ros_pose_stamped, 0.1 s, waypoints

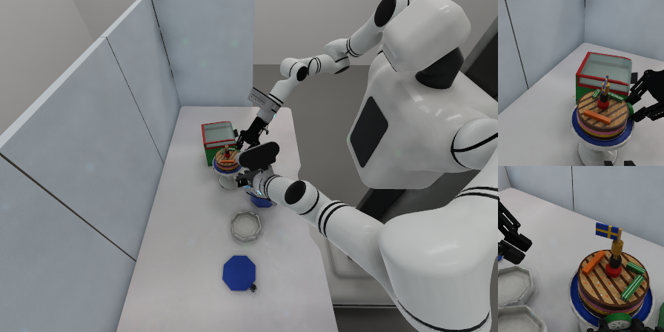R 406 -133 132, 54 45 -71, 64 -76 0, 29. L 394 8 175, 38 -67 -64, -87 -50 0, 16. Camera 375 431 730, 0 -64 -77, -100 -1 0
right_pose: {position: {x: 0.4058, y: -0.1325, z: 0.1317}, orientation: {x: -0.868, y: -0.318, z: -0.359, w: 0.129}}
right_gripper: {position: 0.0288}
left_pose: {position: {x: 0.3940, y: 0.0082, z: 0.1748}, orientation: {x: 0.784, y: -0.454, z: 0.365, w: 0.214}}
left_gripper: {position: 0.0159}

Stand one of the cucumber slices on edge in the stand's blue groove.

right_pose: {position: {x: 0.4054, y: -0.1325, z: 0.1312}, orientation: {x: -0.867, y: -0.321, z: -0.358, w: 0.131}}
right_gripper: {position: 0.0418}
left_pose: {position: {x: 0.3875, y: 0.0073, z: 0.1705}, orientation: {x: 0.801, y: -0.437, z: 0.356, w: 0.199}}
left_gripper: {position: 0.0375}
